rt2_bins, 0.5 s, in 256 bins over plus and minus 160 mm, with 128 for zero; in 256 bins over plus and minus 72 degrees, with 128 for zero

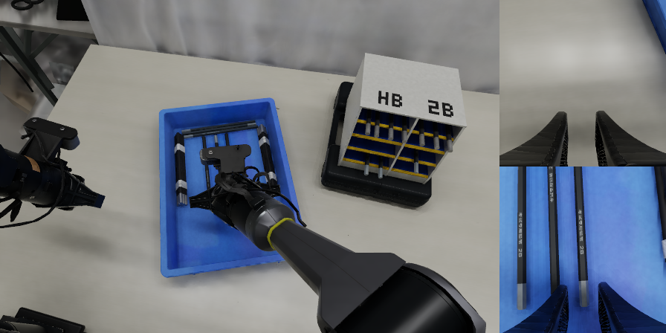R 347 56 40, 42 18 -89, 38 -92 0, 21. L 241 300 136, 27 0 -96, -4 -100 -1, 20. Camera 82 -42 654, 47 12 -87, 24 -97 0

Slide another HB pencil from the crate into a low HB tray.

0 128 128 106 128 128 128 203 128 128 128 128 128 128 203
